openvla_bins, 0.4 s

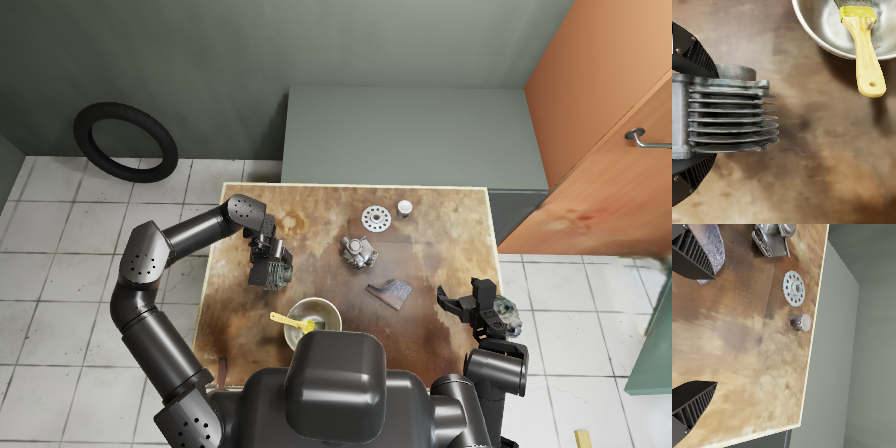R 345 169 1136, -19 -46 87, 97 -20 10, 94. L -195 127 1208, -2 44 90, -99 -10 3, 74. Camera 1242, 1 -43 -90

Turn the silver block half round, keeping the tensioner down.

128 128 128 128 128 128 255 128 130 132 128 128 129 91
